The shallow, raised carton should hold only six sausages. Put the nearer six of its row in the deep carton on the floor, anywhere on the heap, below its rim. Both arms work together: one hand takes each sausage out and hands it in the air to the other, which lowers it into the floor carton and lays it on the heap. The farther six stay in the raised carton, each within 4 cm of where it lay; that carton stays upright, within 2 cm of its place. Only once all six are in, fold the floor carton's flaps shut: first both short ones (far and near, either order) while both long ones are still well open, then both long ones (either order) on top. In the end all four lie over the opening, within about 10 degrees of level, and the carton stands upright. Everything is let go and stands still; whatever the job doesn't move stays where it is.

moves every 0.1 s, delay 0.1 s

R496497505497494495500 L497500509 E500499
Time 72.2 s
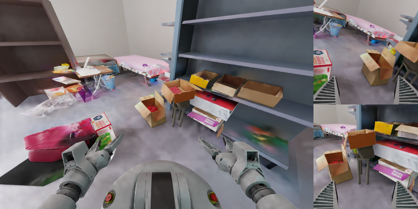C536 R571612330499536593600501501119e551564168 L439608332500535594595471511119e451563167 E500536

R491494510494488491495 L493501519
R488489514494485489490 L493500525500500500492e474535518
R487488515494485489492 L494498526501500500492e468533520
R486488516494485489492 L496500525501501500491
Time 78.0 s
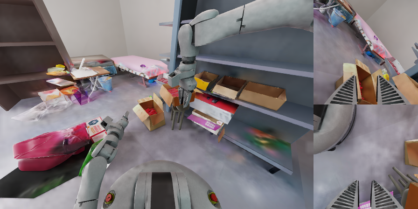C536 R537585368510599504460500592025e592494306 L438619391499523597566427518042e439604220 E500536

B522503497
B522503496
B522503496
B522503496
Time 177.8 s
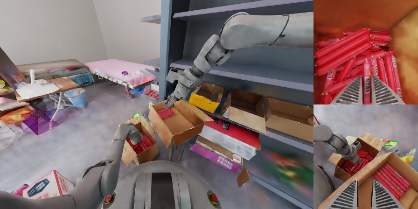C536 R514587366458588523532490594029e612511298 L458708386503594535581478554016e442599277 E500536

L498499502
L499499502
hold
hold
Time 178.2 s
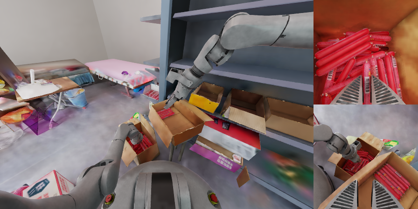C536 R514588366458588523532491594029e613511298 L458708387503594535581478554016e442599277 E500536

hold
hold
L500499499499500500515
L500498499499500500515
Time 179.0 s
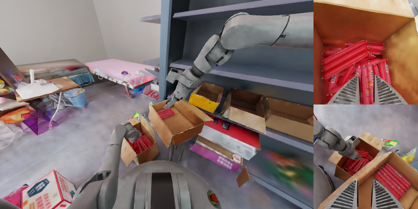C536 R514588366458588523532491594029e613511298 L455692385503588547579469553029e443605262 E500536

L493452476512499499500
L493451476513500499500
L495462474512507502500
L495472474510512506500
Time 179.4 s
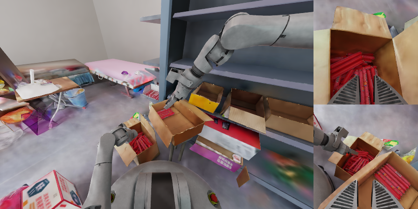C536 R514588366458588523532491594029e613511298 L452671379504578563580460545029e442608242 E500536

L495487475507514510496
L495496478506515511500
L494501480505516511500
L493502482504516512500
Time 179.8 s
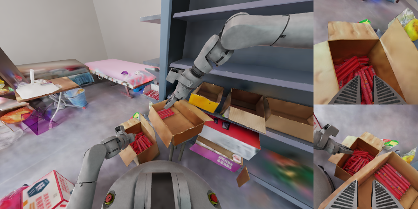C536 R514588366458588523532491594029e613511298 L452666372508572569590466526025e431606230 E500536

L494503483504515512500
L495502483504515511500
L495503483504516511495
L496503483504516512495
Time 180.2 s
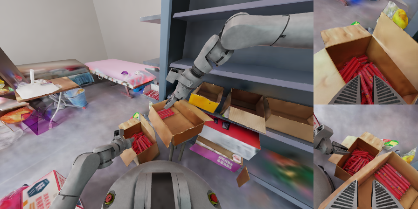C536 R514588366458588523532491594029e613511298 L451666366513568572598481500022e415599223 E500536

L496502483504515512495
L497502483504515511500
L497502484504516511500
L497502483504516511500
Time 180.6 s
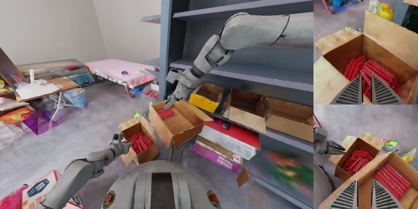C536 R514588366458588523532491594029e613511298 L451666361518566573598498479017e402589220 E500536

L497502483504516511500
L498503483504516511500
L498503483504516511494
L498504482504516511494
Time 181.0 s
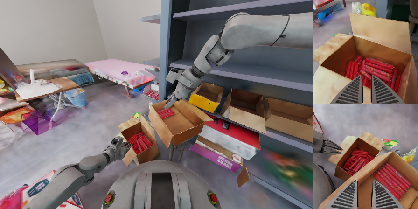C536 R514588366458588523532491594029e613511298 L451665356523564573591513461016e394580220 E500536

L497504482504516511500e485477499
L497503483504515511500e487478499
L497504483504515510500
L497503483504515510500
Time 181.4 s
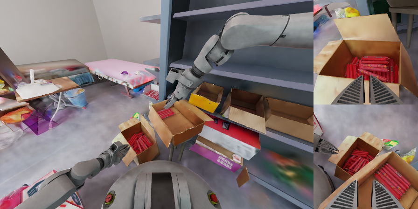C536 R514588366458588523532491594029e613511298 L451665350529563572577529443011e387571220 E500536

L497503483504515511500
L498503482504516511500
L498503488501510506500
L498504489501508506496
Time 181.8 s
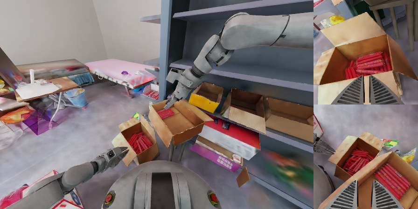C536 R514588366458588523532491594029e613511298 L451666343535563569558543431011e383562222 E500536

L498502491503509507500
L498502490502509506500
L498502493501505503500
L498502494501505503496
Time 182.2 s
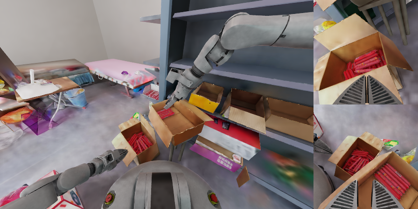C536 R514588366458588523532491594029e613511298 L450666340538564567547549427003e381557224 E500536

L498501494501506504500
L498501493502506505500
L499502492502506505500
L498502494501506504500
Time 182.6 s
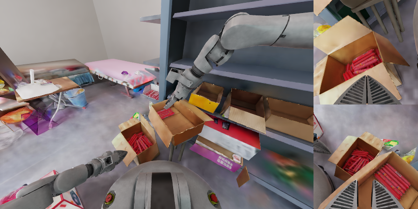C536 R514588366458588523532491594029e613511298 L450666338539564566538554425000e380555225 E500536

L498501497501503502500
L498501498
hold
hold
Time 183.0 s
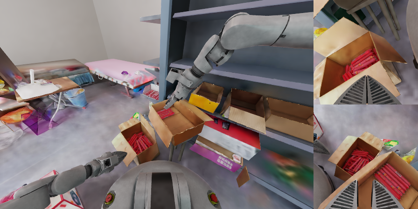C536 R514588366458588523532491594029e613511298 L450667337540565565535555424000e380554225 E500536

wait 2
B495500496
B490500492
B485500489
B481500488
B479500487
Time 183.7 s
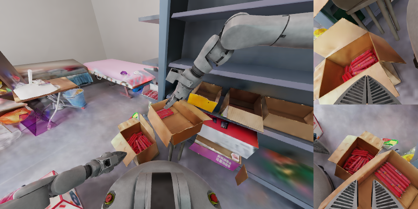C536 R514588365458588523532491594029e613511297 L450667337540565565535555424000e380554225 E500536

B478500487
B478501487
B478501487
B478501487
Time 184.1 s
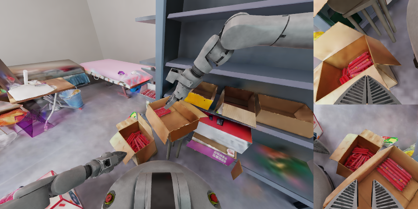C536 R516585366458588523532491594029e614509297 L451664337540565565534555424000e381551226 E500536

B478501487
B478501486
B478501486
B478501486
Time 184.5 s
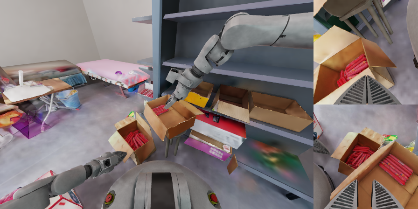C535 R514590365457588523531491594029e613514298 L450669336540565565535555424000e381556224 E500536

B478501487
B478501487
B478501487
B478500487
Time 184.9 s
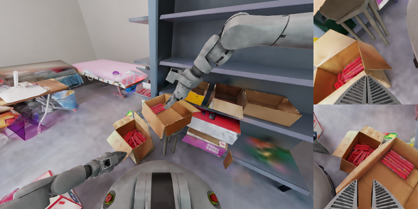C535 R511586364458588523532491594029e609510296 L447665336540565565534555424000e376552225 E500536

B478500487
B478500487
B478501486
B478501486
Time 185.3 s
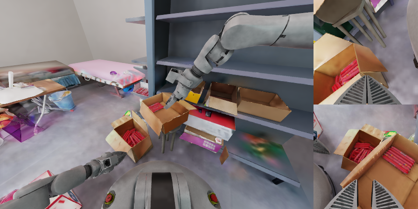C534 R510585368457588523531491595029e610509302 L447664339539565565536555424000e378551226 E500536

B477501486
B477501487
B477501487
B478501487
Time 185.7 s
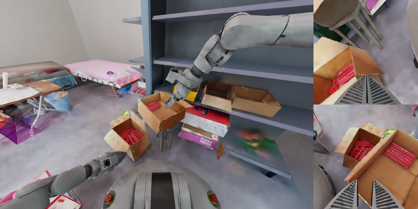C535 R517584362458588524533491594029e614508293 L452663334541565564534555424000e380550223 E500536

B483501491
B488501494
B492501498
hold
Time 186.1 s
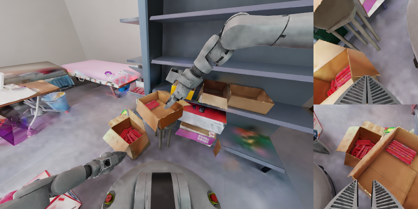C536 R513588366458588523532491594029e612511299 L449667337540565565535555424000e379554226 E500536

hold
hold
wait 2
L502514506
L503528512
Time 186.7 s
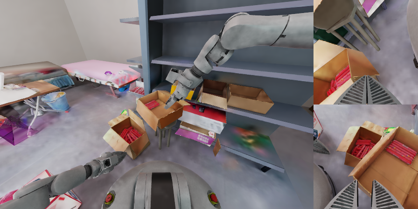C536 R514588366458588523532491594029e612512298 L451670336541565564535554423000e380556227 E500536

L502528523
L500513523
L501514522
L504526517
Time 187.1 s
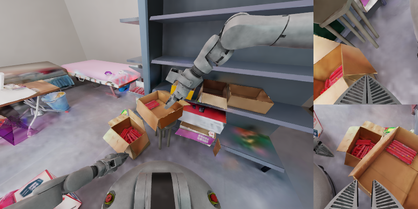C536 R514588366458588523532491594029e612512298 L451679341540565565535555424000e382564232 E500536

L504530521
L503517519
L503518518501501500500
L504527516
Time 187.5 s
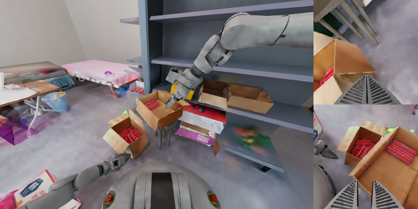C536 R514588366458588523532491594029e612512298 L452691347540565564534555423000e388575236 E500536

L505531519
L504518516
L508516519
L511521522
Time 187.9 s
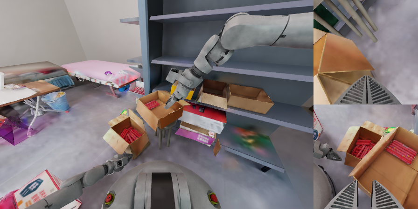C536 R514588366458588523532491594029e612512298 L453701352540565564533555424000e393582241 E500536

L510514518
L514501516499499498500
L521497512498498498500
L526482506495494495500
